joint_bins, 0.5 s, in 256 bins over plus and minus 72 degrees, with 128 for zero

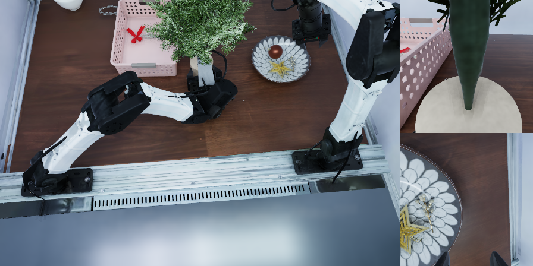R joints 11 108 91 -78 21 23, 338 -393 126, -1 -36 -93, -18 -92 35, 36. L joints -69 144 93 17 -71 -33, 338 -52 45, 98 7 -19, 7 -100 0, 67. Camera -231 -8 843, 39 -2 -92, -8 -100 -1

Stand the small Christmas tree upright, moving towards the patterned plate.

128 128 128 128 128 128 98 129 132 129 132 129 130 141
